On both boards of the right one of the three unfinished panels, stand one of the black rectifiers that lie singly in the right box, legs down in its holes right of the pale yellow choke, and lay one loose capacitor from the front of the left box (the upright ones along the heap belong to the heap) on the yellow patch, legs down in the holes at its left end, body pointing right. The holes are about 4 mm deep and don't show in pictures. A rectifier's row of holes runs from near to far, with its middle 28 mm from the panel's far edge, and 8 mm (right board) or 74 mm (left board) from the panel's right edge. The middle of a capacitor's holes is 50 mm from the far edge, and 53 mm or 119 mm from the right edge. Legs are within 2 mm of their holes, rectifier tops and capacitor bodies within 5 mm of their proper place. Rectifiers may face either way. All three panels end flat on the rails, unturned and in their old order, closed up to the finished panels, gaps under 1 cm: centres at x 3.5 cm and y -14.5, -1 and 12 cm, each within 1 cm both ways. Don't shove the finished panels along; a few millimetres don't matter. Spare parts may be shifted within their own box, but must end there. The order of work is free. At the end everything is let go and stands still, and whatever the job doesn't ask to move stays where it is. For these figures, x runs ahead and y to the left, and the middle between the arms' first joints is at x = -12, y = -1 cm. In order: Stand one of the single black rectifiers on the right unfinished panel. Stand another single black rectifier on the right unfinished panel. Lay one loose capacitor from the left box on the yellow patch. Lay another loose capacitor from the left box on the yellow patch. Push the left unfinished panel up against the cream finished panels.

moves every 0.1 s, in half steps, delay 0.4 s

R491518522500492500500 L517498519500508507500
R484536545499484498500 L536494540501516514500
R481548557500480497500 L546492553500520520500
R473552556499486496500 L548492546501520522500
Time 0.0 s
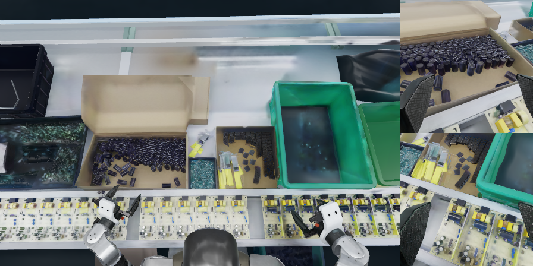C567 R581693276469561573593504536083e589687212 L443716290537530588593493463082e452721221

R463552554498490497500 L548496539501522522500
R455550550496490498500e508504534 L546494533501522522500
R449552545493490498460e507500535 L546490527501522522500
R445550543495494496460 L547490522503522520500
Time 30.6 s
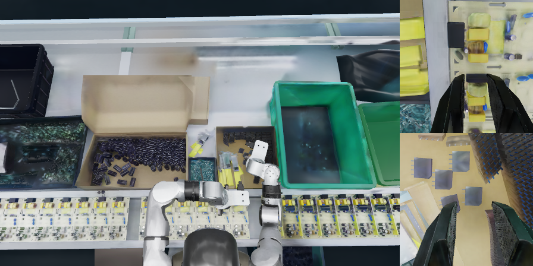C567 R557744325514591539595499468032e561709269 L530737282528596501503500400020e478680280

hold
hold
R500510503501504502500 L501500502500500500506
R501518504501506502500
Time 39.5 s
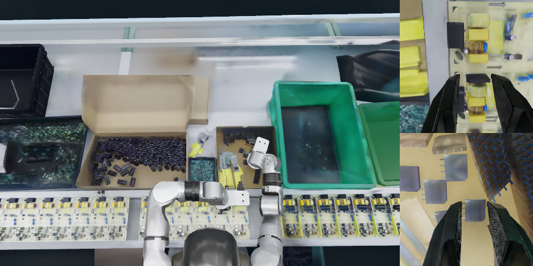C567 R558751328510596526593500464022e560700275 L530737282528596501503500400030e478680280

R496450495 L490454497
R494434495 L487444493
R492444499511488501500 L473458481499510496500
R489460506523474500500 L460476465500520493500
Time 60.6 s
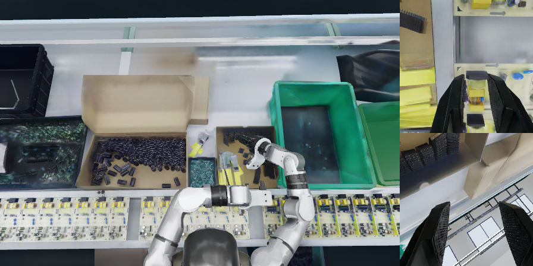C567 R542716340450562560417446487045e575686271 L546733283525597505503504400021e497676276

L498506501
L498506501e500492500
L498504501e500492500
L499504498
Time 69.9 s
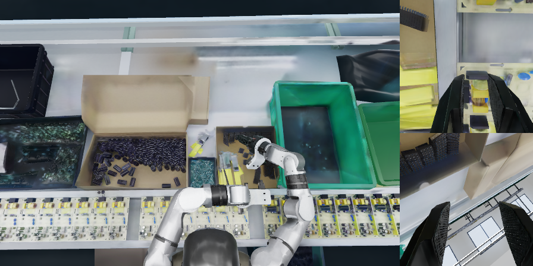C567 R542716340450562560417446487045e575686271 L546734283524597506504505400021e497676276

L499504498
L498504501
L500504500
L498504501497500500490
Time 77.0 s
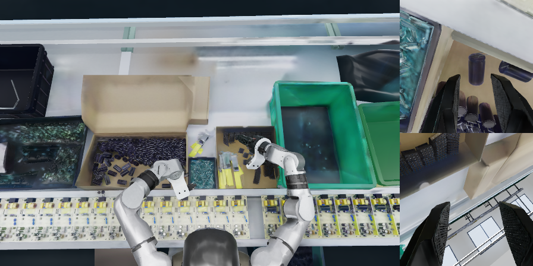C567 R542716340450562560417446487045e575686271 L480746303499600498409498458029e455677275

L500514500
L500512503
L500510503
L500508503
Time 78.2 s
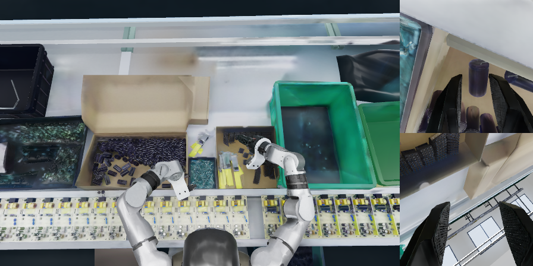C567 R542716340450562560417446487045e575686271 L480751303499600499409499458024e456680275

L500500500500500500495
L500500500500500500495
L500500500500500500505
hold
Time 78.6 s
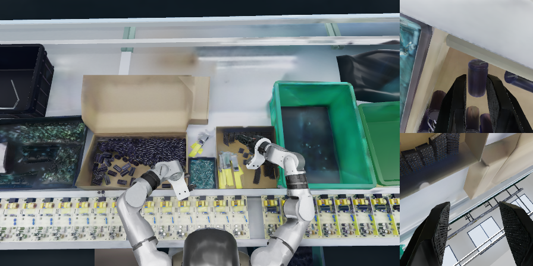C567 R542716340450562560417446487045e575686271 L480751303499600499409498458017e456680275

hold
R483492481502490493500 L500486500
R466486463505478484500 L500472500
R451480447507468480500 L500448500
R451480442506464478500 L502434499
R455482444505468481500 L504422499504508489500
R460484448504472482500 L503416500508516481500
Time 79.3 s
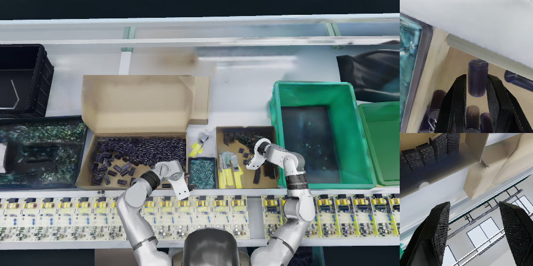C567 R541715338450563559416449484045e575686271 L480750303499600499409498458017e456679275

R467486457503476485500 L502424499510520480500
R466484453505474484500 L520440500513526477500
R466484446507472480500 L537452499516530472500
R463482435507468477500 L552466503518534468500e484506489
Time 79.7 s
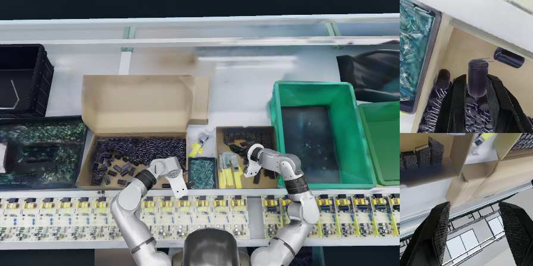C567 R532712328447568551415461464045e577684270 L478737304501600502408502461017e452672272

R465482431507466477500 L560476502518536468500e489514496
R471484429506466475500 L567486499517536467500
R472486428506466475500 L568486496517536467500
R478486426506468475500 L565490490514536466500
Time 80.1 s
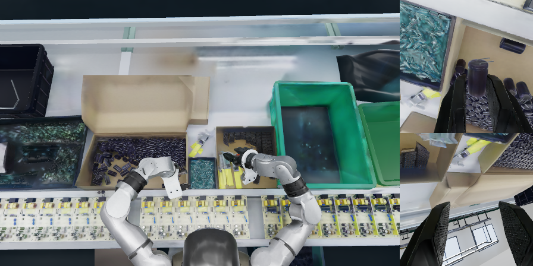C567 R527708320448572546418473449045e577682270 L482728304517598509405519476017e449670269

R481488423506468475500 L563492487513536467500
R489492423505470474500 L559488482510536467500
R492494420505470474500 L558486481510538467500
R493502422506472472500 L553480477509538465500
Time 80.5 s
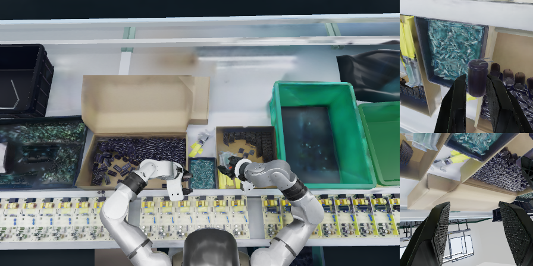C567 R521704308449577539428487432045e577677270 L493728303537592511407538498017e448672269

R494510424508472474500 L547478476507536467500
R495512451502482483500 L531480484504524479500
R495522464505486484500 L528478481503524480500
R491526472509486483500 L527476479501524479500
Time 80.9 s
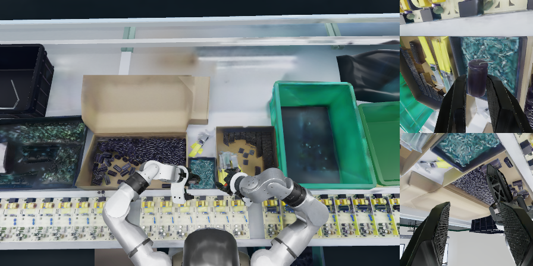C567 R520701296454581536440501420045e577671269 L501727300554584506416552517017e448675270

R488526471509486485500 L525478480501524479500
R489526489506492488500 L521480484501520482500
R490526503504496492500 L516482488502514486500
R490524510502498493500 L514482489500512487500
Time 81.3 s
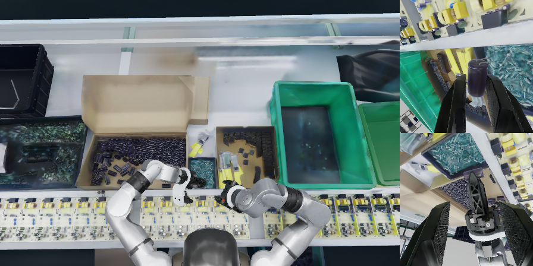C567 R518703286460585536453515413045e576668269 L508724295566575495430564532017e449677271

R495520514504500495500 L513484490500510490500
R496520511504500495500 L511486491498510491500
R497518512 L510488493500508493500e502512503
R496518511503500498500 L511488494501508492500e502512503
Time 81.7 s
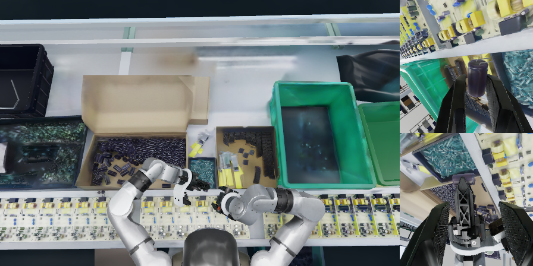C567 R516707284463586536459520411045e573668272 L510722293571570489439569539017e450678272

R496518511502500496500 L511486494501506492500
R497514510 L508486497501506492500
R500510507 L508490497501504494500
R500506507 L504492499
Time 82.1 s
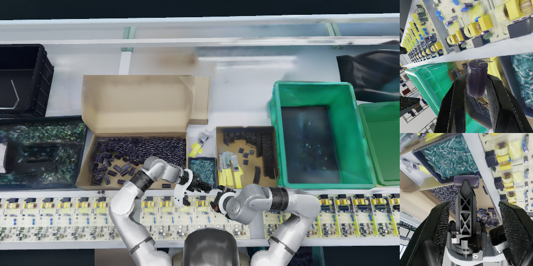C567 R515709285464586537461522411045e571669273 L511722291572567484443571541017e451679272

R502506506 L504492499
R501506504 L504492499
R502504506 L506492501
R501504504 L503494500
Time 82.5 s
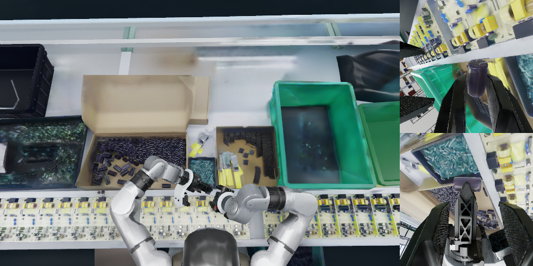C567 R515711286465586538462524411045e570670274 L512721291573566482446572543017e451680272

R500502503 L503496500
L502496499
hold
hold
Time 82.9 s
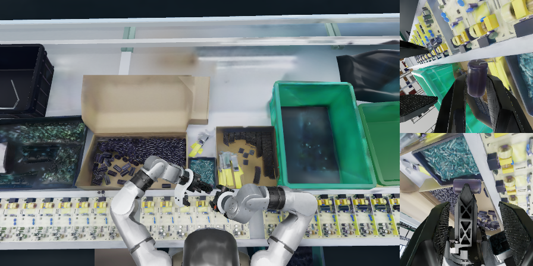C567 R515711286465586538462524411045e570670274 L512720291574566483446572543017e451680272

hold
hold
R496514508
R494524515503500500500
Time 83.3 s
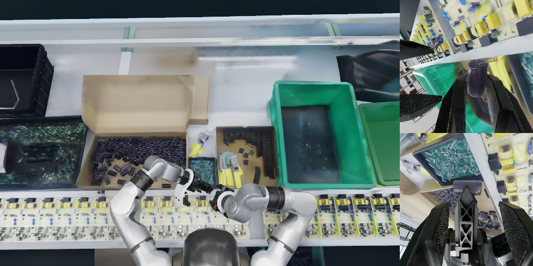C567 R515711286465586538461523411045e570671274 L512720291574565483446572543017e451680272

R492528519
R493522518
R493518513
R495516509
R495512506
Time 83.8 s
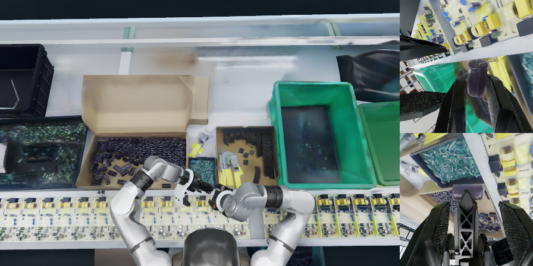C567 R514715288465586538461524411045e569673275 L512720291574565483446572543017e451680272

R496512508
R498508504
R498508504
R495510504
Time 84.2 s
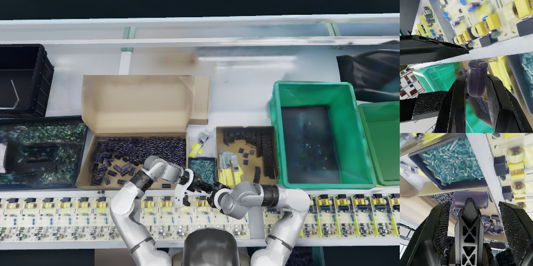C567 R513718290465585539461524411045e568676276 L512720291574565483446572543017e451680272

R495510504
R498506501500498500494
R500500500500498500494
R500500500500498500487
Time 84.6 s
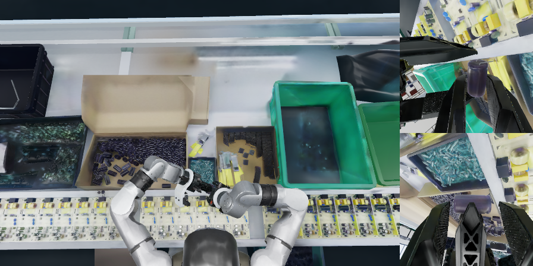C567 R512719291465585539461524411045e568678276 L512720291574565483446572543017e451680272

R500498500501500502487
R500498500501500502487
R500498500501500502487
R500498503501500502494
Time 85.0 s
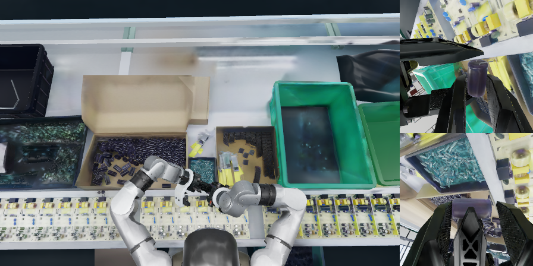C567 R512720291465586538461524411037e567679277 L512720291574565483446572543017e451680272

R500498503501500502494
R501498502500500500494
R500498500500500500504
hold
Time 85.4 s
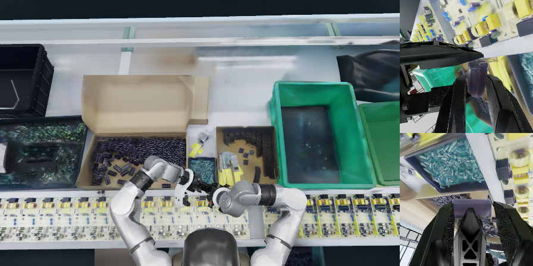C567 R512720291465586538461524411035e567679277 L512720291574565483446572543017e451680272

hold
L500500500500500500514
L500500500500500500510
L500500500500500500506
hold
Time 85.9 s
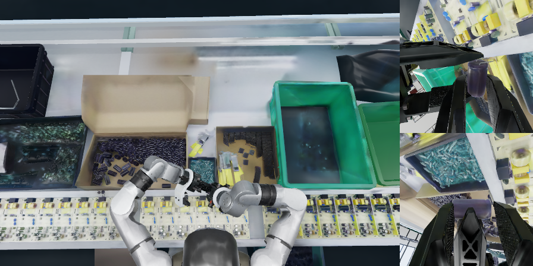C567 R512720291465585538461524411035e568679277 L512720291574565483446572543017e451680272

hold
hold
L491492502
L484486505
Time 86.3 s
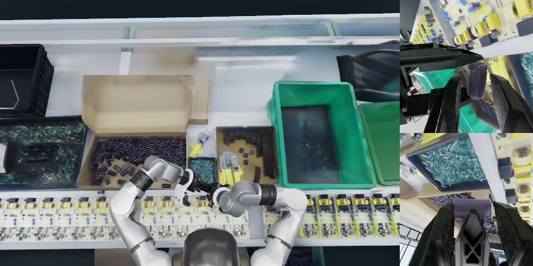C567 R512720291465585539461525411035e568679277 L512720291574565483446573543027e451679272

L470476508
L463472514
R509492498488510497500 L469478512493484498500
R516482498477520493500 L477486510485472494500
R522480496467530490500 L487492513477462487500
R525486490463534491500 L491500517476462488500
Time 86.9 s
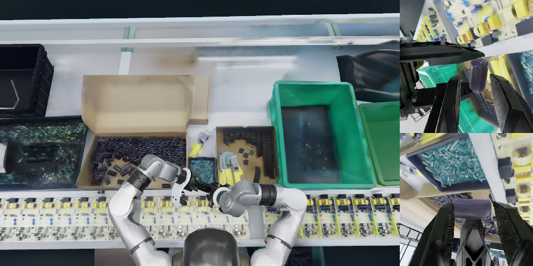C567 R512720291465585539461525411035e567677277 L509716291575564482447574543027e449678271

R523492485461536492500 L489506529476460488500
R523494480464538492500 L487510535476458488500
R519498475468540494500 L483516543477456490500
R516504472471542495500 L481518547478456491500
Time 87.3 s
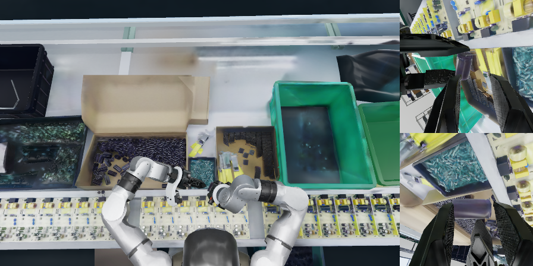C567 R514716291474591531451515414035e566672277 L505714293580559490445580525027e446677268

R514512469474544495500 L479520551478458491500
R512516466476544495500 L476522554477456493500
R514522466482546496500 L474524555477456493500
R512528466485546497500 L476524554477456493500
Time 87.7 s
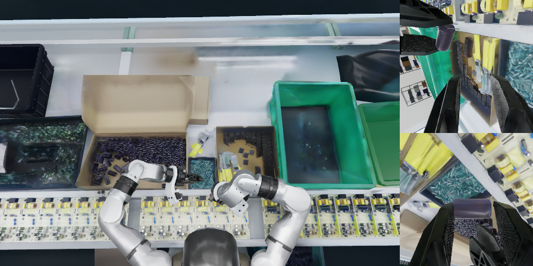C567 R517715288482596521435504424035e566667276 L504716298585553501447585503027e444679266

R513534467488548497500 L475524552478456494500
R513538467489548496500 L473524551478456494500
R514540472492548493500 L471524550479456496500
R513542475494548492500 L468524550478456497500
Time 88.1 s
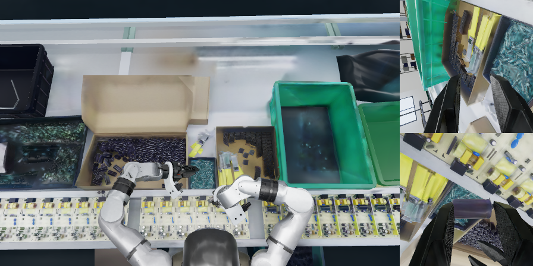C567 R519717282489599513416498445035e567667275 L500720308585550518454586476027e443681266

R513542480498548491500 L468522547478456497500
R510542487501548492500e480508513 L467522546478454497500
R506538495502534493500e480504510 L466522541476456498500
R506534501502522496500 L464522538476456498500
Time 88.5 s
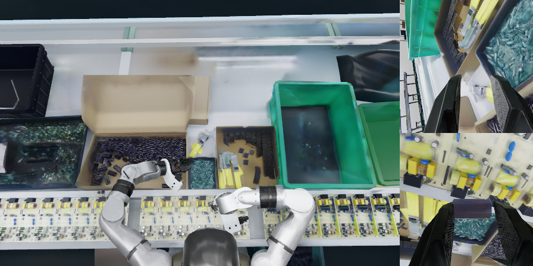C567 R521724277495599510405498470035e568669275 L495723316580550532466583456027e443683265

R504522502500510500500 L461520535477456500500
R503512500 L463520531477454500500
R503506500 L461518528477454503500e493504490
R503506500 L461514525477456503500e494502492
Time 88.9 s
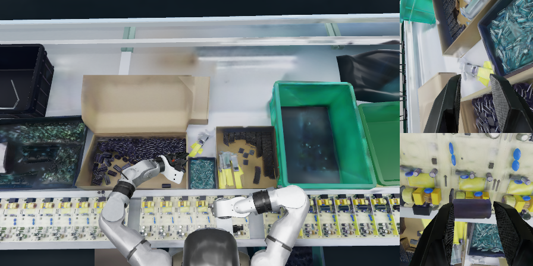C567 R522729276502599511401503490035e565670277 L491726323572553544479577440027e443684265

R502506499 L461504522480456500500
R502504499e497490500 L460502520481456502500
Re497488500 L460504513480456503500
L460502510480456503500
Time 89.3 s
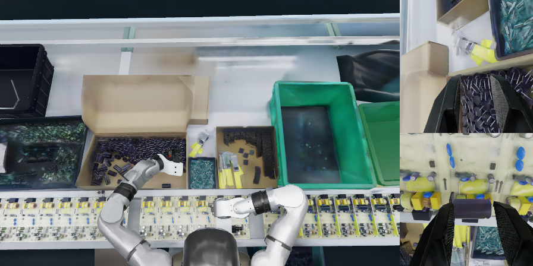C567 R522731276502599511400503493035e565671277 L485731328558561554499567425027e442684264

R502502496 L455502504480456503500
L454502500479456506500
L454502495479456506500
L453500491479456506500
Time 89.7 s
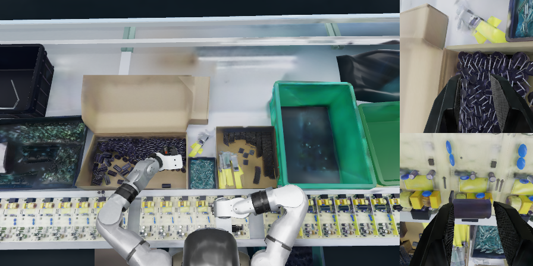C567 R522731276502599512400503493035e565670277 L479731330545568559516558420027e441683264

L451500485479456506500
L448500482480456507500
L449500476480456507500
L448498475480456507500
